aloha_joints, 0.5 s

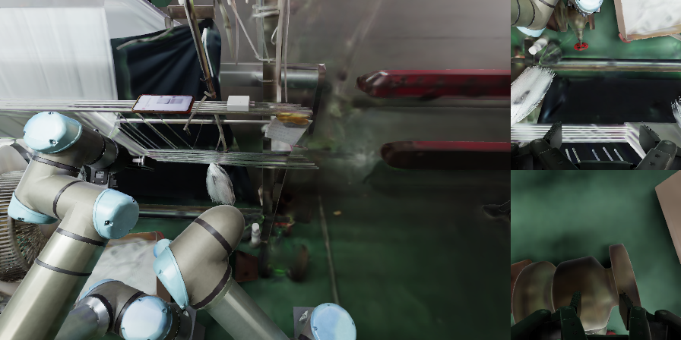R joints 143 -39 106 -158 -101 65, 280 264 190, 15 -11 -98, 19 98 -8, 46. L joints 72 -128 112 -103 -81 -14, 367 315 799, 48 2 -88, 1 100 3, 88. Camera -83 -64 1341, 63 4 -77, 3 -100 -2
[1.259, -2.226, 1.958, -1.789, -1.418, -0.243, 1.00, 2.502, -0.683, 1.855, -2.755, -1.767, 1.128, 0.53]

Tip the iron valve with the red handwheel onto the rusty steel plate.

[1.259, -2.226, 1.958, -1.789, -1.418, -0.243, 1.00, 2.523, -0.651, 1.842, -2.829, -1.784, 1.037, 0.54]
